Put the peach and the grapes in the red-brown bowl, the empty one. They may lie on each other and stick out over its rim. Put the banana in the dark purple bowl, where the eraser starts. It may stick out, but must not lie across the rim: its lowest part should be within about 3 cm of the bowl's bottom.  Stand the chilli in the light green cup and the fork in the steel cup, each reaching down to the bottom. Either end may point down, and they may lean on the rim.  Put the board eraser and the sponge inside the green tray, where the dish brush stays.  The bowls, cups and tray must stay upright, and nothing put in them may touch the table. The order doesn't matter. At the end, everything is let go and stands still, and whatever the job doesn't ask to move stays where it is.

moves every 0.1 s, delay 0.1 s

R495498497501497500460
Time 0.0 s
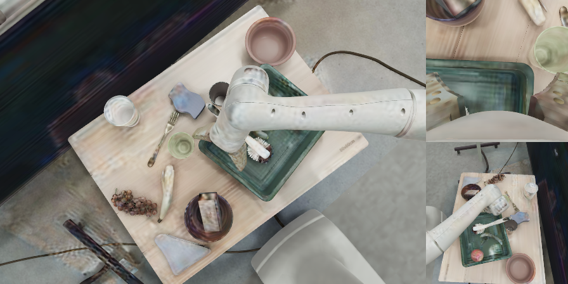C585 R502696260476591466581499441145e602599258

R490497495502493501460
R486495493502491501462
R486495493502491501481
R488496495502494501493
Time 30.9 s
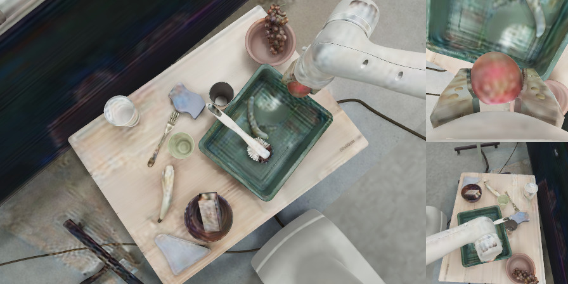C585 R558685309500600500593500462066e621579248

R493502512500504500490
R493502512500504500490
R492503513500505500490
R492503513500505499490
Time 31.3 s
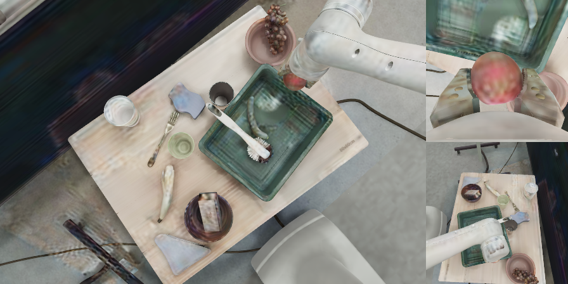C585 R556685313500600501590501457066e617582250

R492503511499504499490
R492503511499503500490
R493503512500504500490
R493504513500505500490
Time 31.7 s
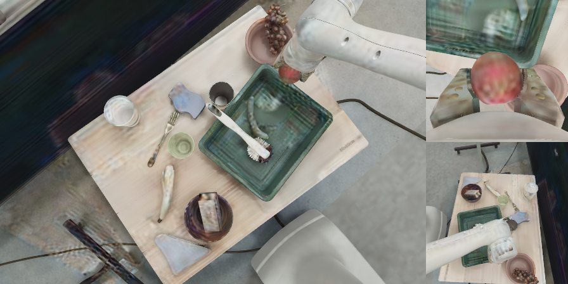C585 R554686318500600500588500452066e613585253

R492504513500504500490
R492504512500504500490
R492504511500504500490
R493505511500504500490
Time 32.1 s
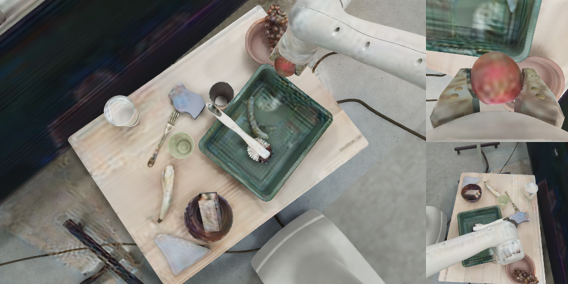C585 R551687324500600500584500446066e608588256

R493505512500504500490
R493505512500504500490e484505505
R493505511500504500490e483504505
R492505512500504500490
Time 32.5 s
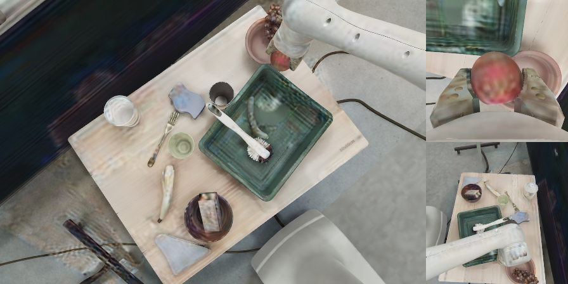C585 R548689328500600500581500441066e603592258

R492506513500504500490
R493508512500504500490
R493508511500504500490
R493507510500504500490
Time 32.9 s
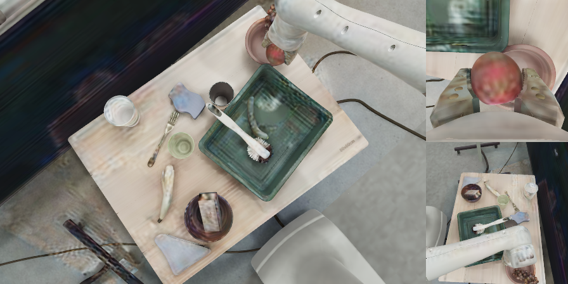C585 R546691334500600500577500436066e598596260

R493508510500504500490
R494510510500505499490
R494511510500505499490e483511505
R493511510500504500490
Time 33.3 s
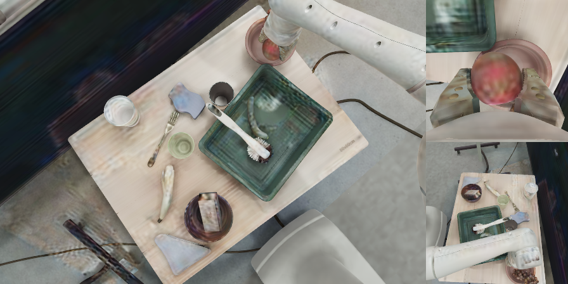C585 R544694337500600500573500432066e594600262

R494509511500503500490
R495511508500504500490
R495513507500504500490
R495514507500504500490
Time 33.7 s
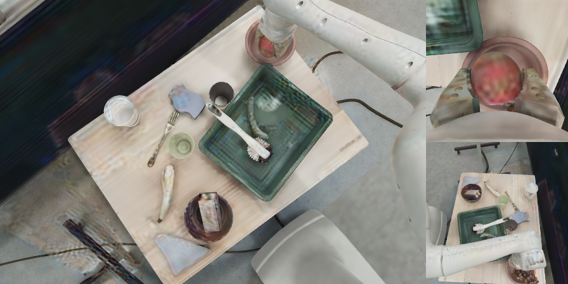C585 R542697341500600500569500428066e589605263

R496514507500505500490
R497512505500504500490
R498513503e490507502
R498514503e490507502
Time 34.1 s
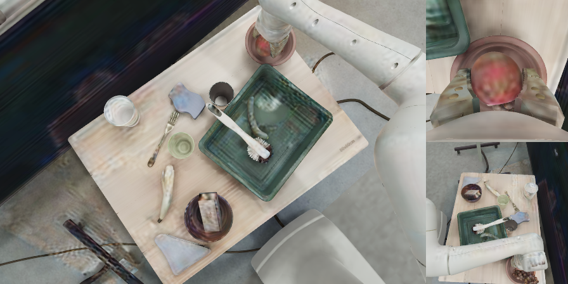C585 R540702344499600500565501424066e586610265

R499515503
R498514502
R499513501
R499508501500500500514
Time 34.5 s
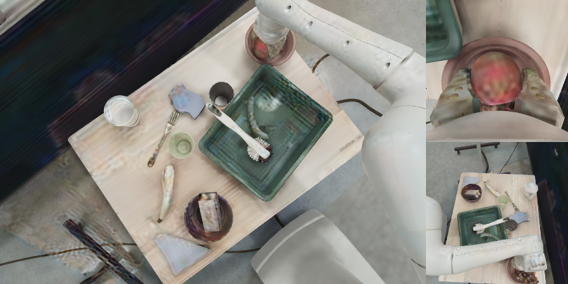C585 R540707344500600500565500424066e583613265

R500503500500500499512
R500500500500500500510
hold
hold
